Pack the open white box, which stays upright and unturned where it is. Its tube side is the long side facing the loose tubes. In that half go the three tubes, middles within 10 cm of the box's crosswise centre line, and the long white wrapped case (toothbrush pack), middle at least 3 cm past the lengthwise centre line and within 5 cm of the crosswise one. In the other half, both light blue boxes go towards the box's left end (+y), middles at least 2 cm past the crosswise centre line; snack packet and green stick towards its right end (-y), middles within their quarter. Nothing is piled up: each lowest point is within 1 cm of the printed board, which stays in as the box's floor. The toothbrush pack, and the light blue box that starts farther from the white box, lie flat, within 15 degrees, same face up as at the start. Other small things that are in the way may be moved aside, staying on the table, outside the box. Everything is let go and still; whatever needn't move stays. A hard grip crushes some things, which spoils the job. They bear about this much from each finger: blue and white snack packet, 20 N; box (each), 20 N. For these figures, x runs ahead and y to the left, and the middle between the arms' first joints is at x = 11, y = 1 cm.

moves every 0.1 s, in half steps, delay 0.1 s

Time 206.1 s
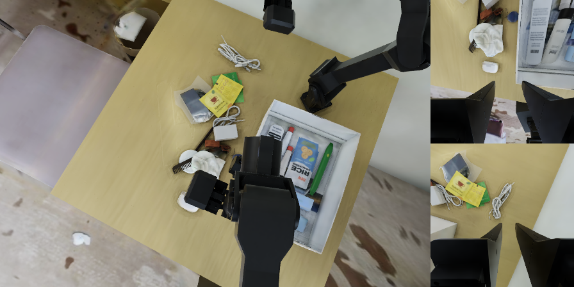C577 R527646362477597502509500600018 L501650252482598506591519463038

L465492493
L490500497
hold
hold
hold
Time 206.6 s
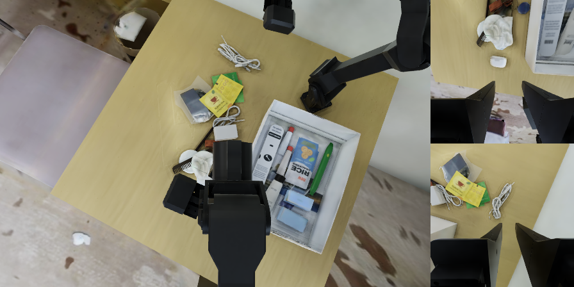C577 R527646362477597502509500600018 L495648250482598507591519462038

hold
hold
hold
hold
hold
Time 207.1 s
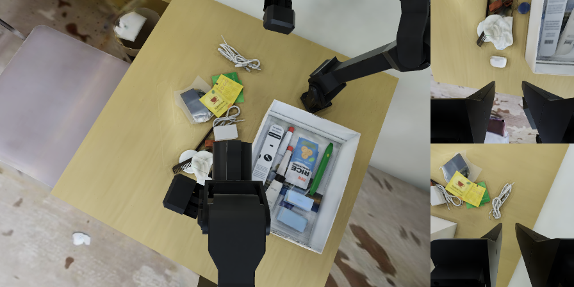C577 R527646362477597502509500600018 L495648250482598506591519462038

hold
hold
hold
hold
hold
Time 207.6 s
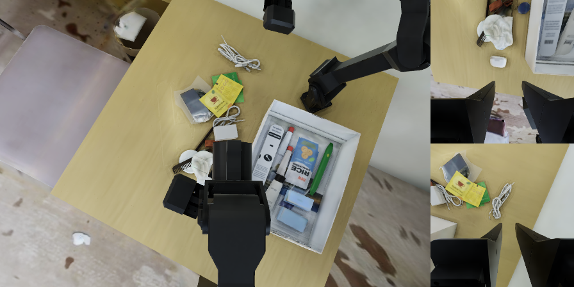C577 R527646362477597502509500600018 L495648250482598506591519462038

hold
hold
hold
hold
hold
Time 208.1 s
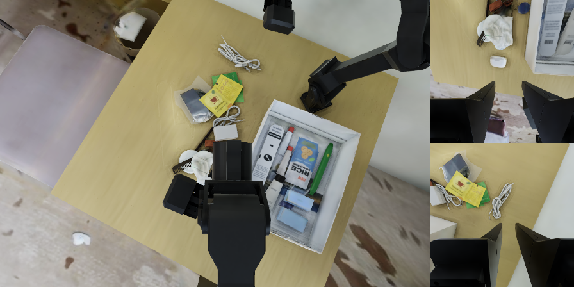C577 R527646362477597502509500600018 L495648250482598506591519462038

done
